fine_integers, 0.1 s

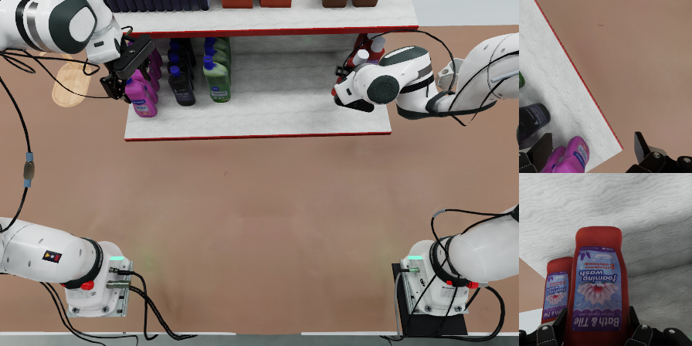R 605 -297 192, 72 -4 -69, 17 98 12, 66. L 445 359 309, -11 -9 -99, -88 48 5, 88. Camera -94 15 1044, 36 0 -93, 0 -100 0
60514,-29720,19222,2594,23156,578,6574,44528,35940,30912,15355,-25728,344,8804

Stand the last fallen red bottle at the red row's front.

59097,-34776,18701,1172,23253,376,2564,42067,41009,31007,15812,-27053,-61,8812
